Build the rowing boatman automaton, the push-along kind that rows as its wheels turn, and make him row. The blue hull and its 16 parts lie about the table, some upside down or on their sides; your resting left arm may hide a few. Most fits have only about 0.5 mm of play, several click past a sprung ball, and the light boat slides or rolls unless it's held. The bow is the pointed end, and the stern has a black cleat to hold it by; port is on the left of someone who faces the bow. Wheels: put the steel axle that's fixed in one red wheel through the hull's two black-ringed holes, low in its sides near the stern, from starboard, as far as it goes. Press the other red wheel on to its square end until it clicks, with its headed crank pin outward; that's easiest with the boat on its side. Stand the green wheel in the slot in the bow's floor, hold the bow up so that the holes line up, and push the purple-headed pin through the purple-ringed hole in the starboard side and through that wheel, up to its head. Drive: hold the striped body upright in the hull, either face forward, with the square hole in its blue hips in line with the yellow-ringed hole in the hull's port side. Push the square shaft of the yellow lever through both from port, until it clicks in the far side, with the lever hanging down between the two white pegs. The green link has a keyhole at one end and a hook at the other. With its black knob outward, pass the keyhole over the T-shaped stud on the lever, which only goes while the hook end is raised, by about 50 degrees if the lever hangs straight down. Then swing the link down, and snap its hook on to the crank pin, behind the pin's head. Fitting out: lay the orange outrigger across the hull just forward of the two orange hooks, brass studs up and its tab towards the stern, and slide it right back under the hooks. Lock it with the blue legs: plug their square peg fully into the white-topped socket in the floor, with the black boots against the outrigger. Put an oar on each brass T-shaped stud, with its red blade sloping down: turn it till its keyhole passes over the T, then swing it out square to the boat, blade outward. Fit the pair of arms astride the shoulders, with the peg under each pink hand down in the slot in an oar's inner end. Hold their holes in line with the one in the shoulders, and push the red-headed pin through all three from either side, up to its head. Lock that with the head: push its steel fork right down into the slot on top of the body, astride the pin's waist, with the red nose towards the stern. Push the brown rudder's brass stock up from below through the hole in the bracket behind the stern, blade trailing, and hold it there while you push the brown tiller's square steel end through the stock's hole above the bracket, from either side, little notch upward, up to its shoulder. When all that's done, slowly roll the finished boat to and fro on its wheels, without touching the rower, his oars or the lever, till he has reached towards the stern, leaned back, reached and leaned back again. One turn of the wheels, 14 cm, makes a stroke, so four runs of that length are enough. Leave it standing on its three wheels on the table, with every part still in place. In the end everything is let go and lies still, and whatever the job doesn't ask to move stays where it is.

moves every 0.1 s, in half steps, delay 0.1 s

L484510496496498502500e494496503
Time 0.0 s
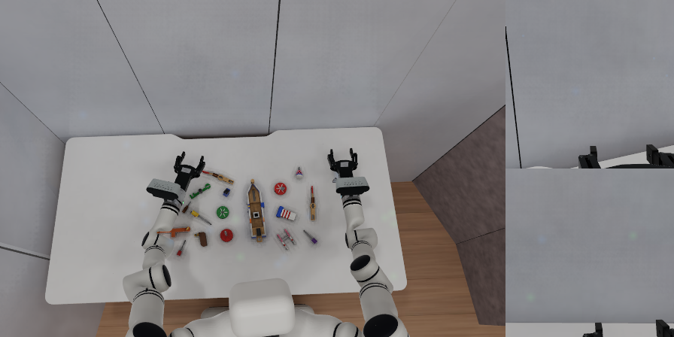C570 R578814381498525597600494503063e573751270 L449812376525523594597498475062e437751267

L452532484490496503500e475488507
L423546473481492504500e456478513
L419544468480492500500e446472514
L443526475484496496500e448472510
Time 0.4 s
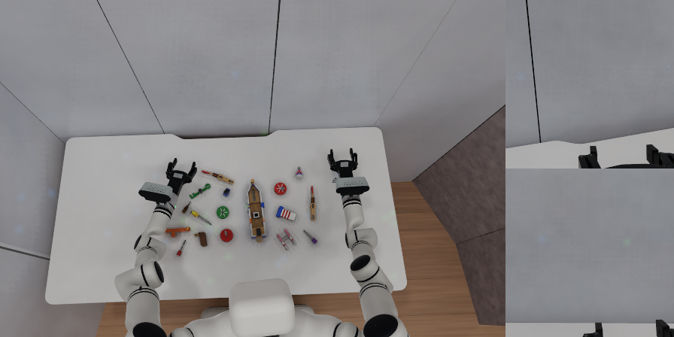C570 R578814381498525597600494503063e573751270 L439819372521532592598497478062e432748269

L467508486492498497500e465482504
L483504492e484490502
L494502497
hold
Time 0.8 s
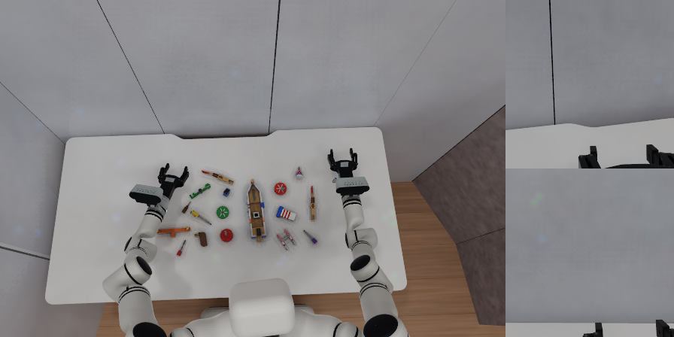C570 R578814381498525597600494503063e573751270 L434821369521537591598494480062e426745270

hold
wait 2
R504502500e508496503
R510502501498498504500e523490509
R515490510497496508500e542480515
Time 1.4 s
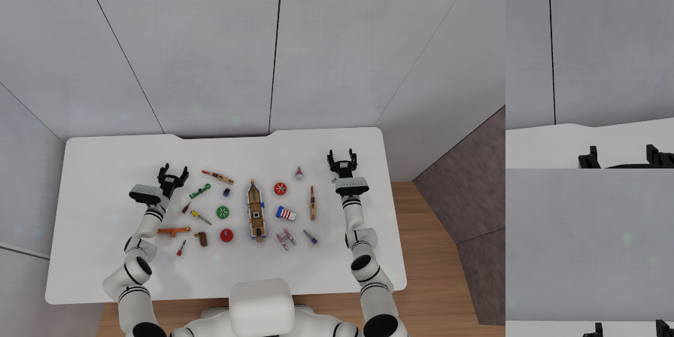C570 R578815381498527596600494504063e574750271 L434821369521537591598494480062e426745270

R512468522501494508500e552472516
R501452526505492507500e553472514
R495456522505492505500e541478509
R501478510e522488505
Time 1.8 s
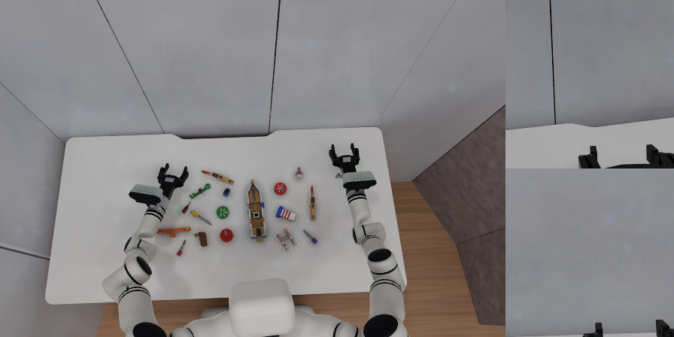C570 R578807385491524597600501509063e582746274 L434821369521537591598494480062e426745270

R504498500
hold
hold
hold
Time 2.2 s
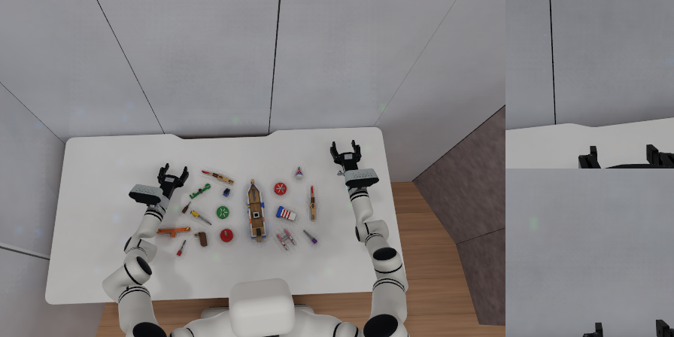C570 R579807385491524597600501509063e584745274 L434821369521537591598494480062e426745270

hold
R497500492496500500467 L501498492494502499469
R494496483494500499467 L502496482488502499469
R498488469488500501479 L504482470478502497480
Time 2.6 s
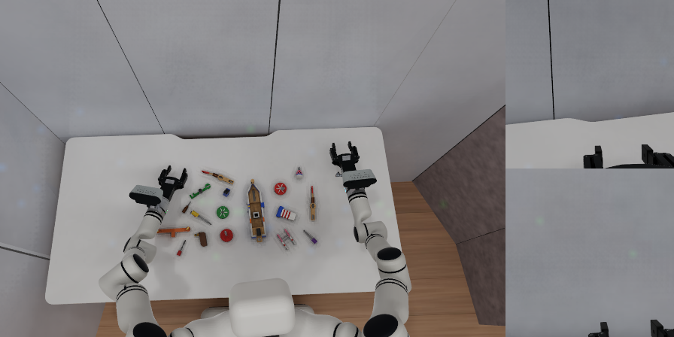C570 R576807384490526596600500510043e588743274 L434822367521540589598494479043e423740272

R499486460482502500495 L507476459468504496495
R493482443478502501500 L510468447456506495500
R488480432474500501500 L514464435450508498500
R483480423469500502500 L520460434454510500500
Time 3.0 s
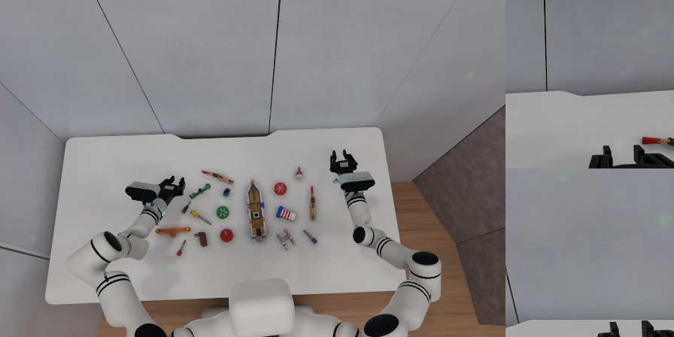C570 R573805374491539592599500510030e603734271 L436820356526562574597484480031e414718281

R483474423468502500500 L522460438455510503500
R476466419466500500500 L521466442461508503500
R472458418466500498500 L520466450469508506500
R470458412464500496500 L522472450471508507500
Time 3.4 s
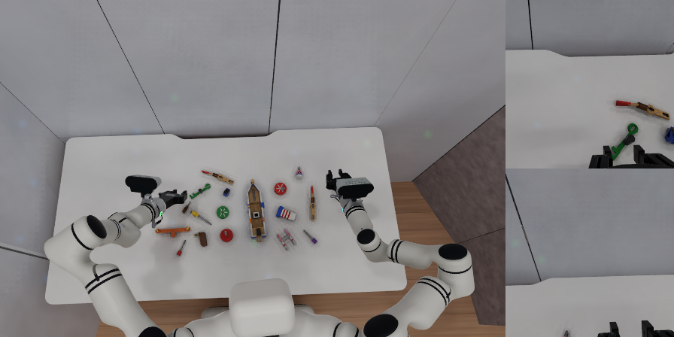C570 R568803355491562578600503509030e611717273 L440814342528583549596478482031e414695285

R463456407462498497500 L522470454473510507500
R461456405462498497500 L528468451475510509500
R463456405462498495500 L540468448477510509500
R459458404462496495500 L551464442477506507500
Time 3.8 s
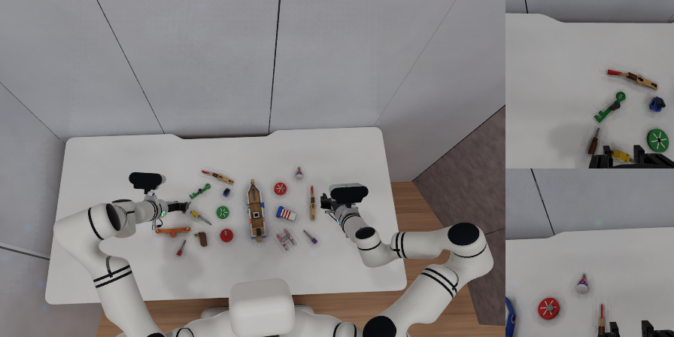C570 R561797332493583555600504508030e608695281 L443809330525592530597478486031e426682288

R457456406462498497500 L550460434479504510500
R458460412464498498500 L558458432484502512500
R461464421468498498500 L560458435488498513500
R472474444478498499500 L562458439494492513500
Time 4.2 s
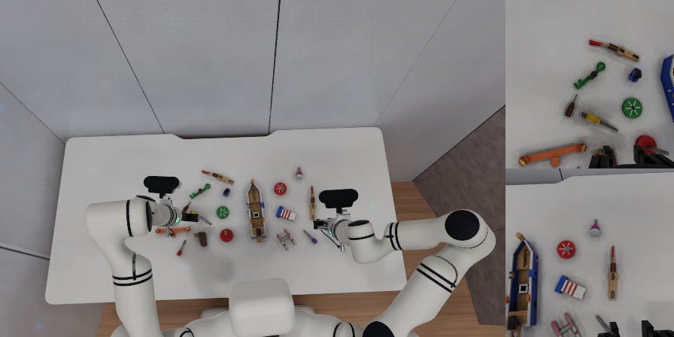C570 R553791311494596528600503508030e599678284 L453801317518597516598483491031e445670288

R482482468486500498500 L559458443500490514500
R491490487 L561458447505488513500
R496494502 L558460455507486513500
L542470471505490509500e511474477
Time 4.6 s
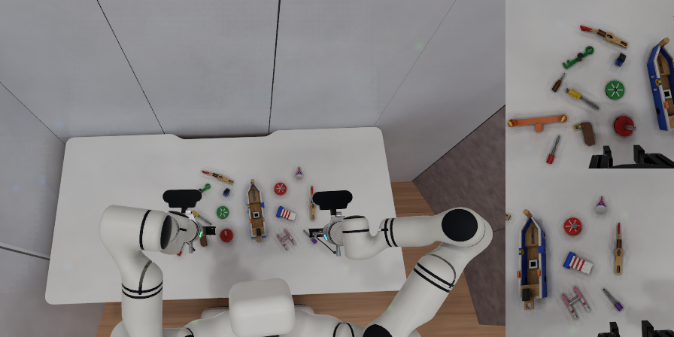C570 R550788304495598519600503507030e595673284 L465793305506598518600493501031e454660281

L528480483505498505500
L511490493
L506496497e515496494
Le515496494
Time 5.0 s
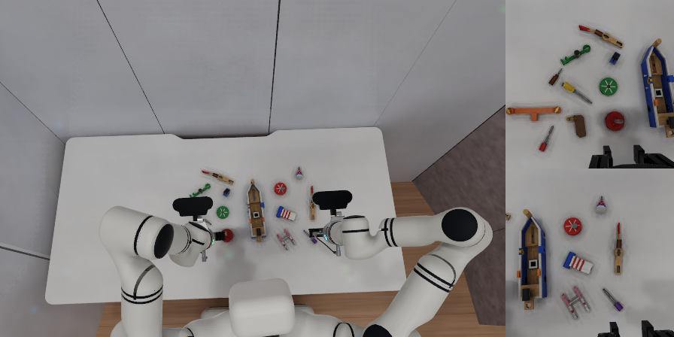C570 R550788304495598519600503508030e595673284 L470790302503598520600496505031e456657278

hold
hold
hold
L510506501499488494510
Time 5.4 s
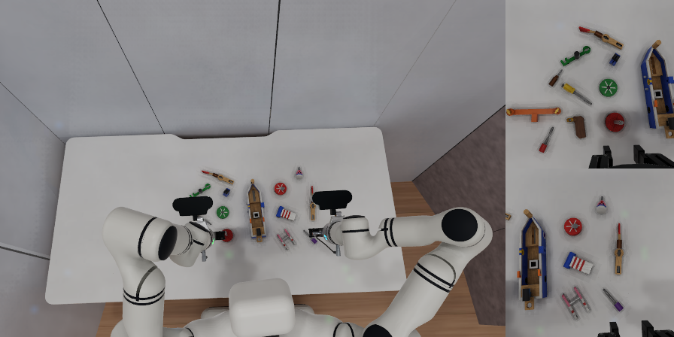C570 R550788305495598519600503508030e595673284 L470790302503598521600496505031e456657279

L520510504495476487510
L539520513491450473507e473526525
L556530519486426462500
L556532517480424461500
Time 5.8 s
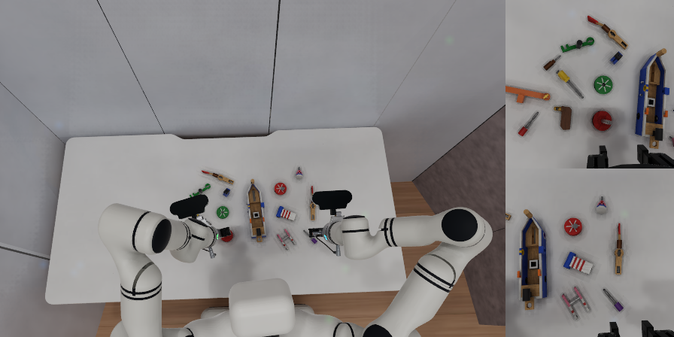C570 R550788305495598519600503508030e595673284 L478793304514598517589480540041e452662282

L552532516478428465500
L553530514478432467500
L547528512477440471500
L545528511473440473500
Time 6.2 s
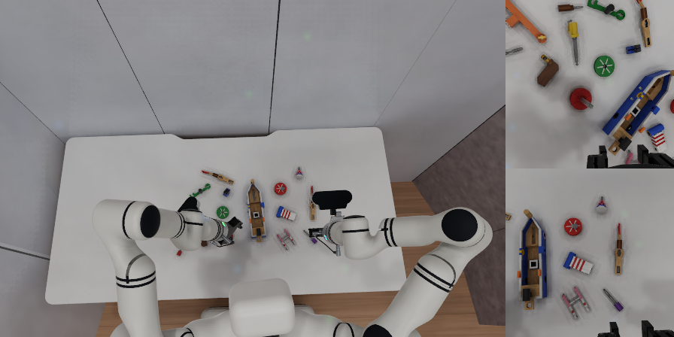C570 R550788305495598519600503508030e595673284 L488798307528595513558472577041e445671288

L547528514469438472500
L544532515463430471500
L549536514459428471500
L541528509467446476500
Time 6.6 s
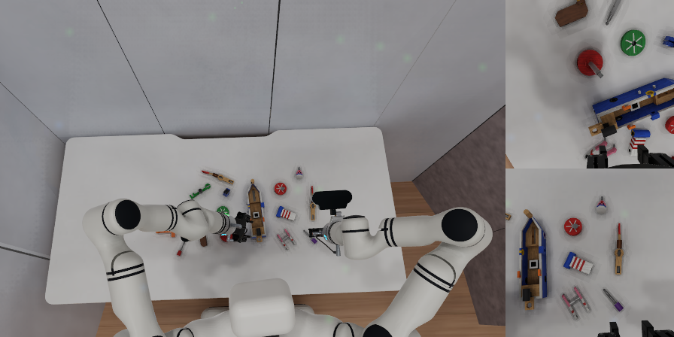C570 R550788305495598519600503508030e595673284 L499804310543590508511485598041e433686292

L524520505476466485500
L510510503489484493500
L502506500496494498500
hold
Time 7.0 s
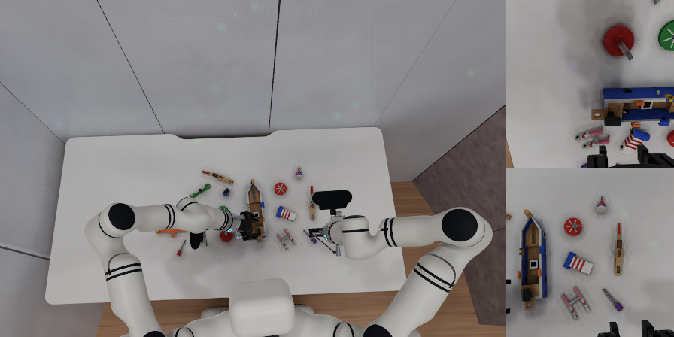C570 R550788305495598519600503508030e595673284 L504807311550586506489499599041e428697292

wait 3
L500508502
L500514500
L498530500
L498546500
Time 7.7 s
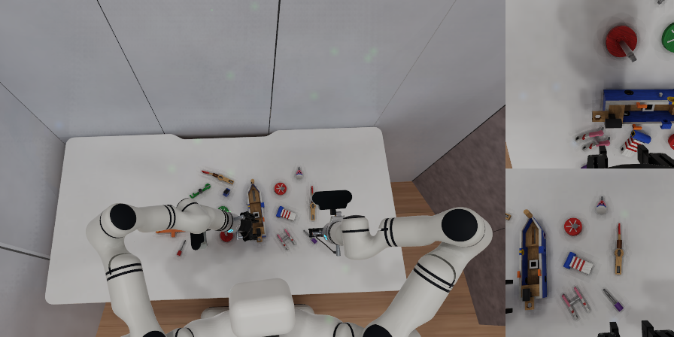C570 R550788305495598519600503508030e595673284 L504809311550586506488500599041e429699292

L500548498
L504544497
L506536499
L510528499
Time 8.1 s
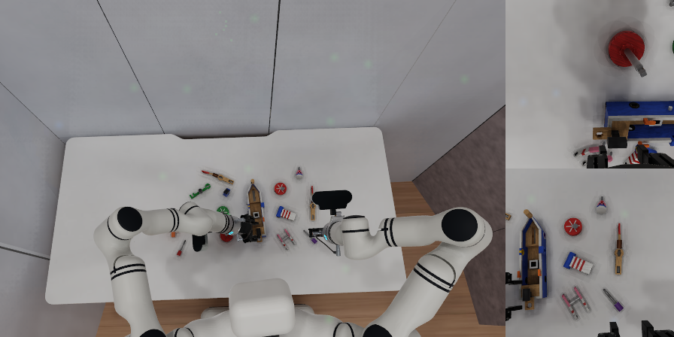C570 R550788305495598519600503508030e595673284 L504818311550586506488500599041e430706292

L512522501
L512518501
L510514499
L506508499
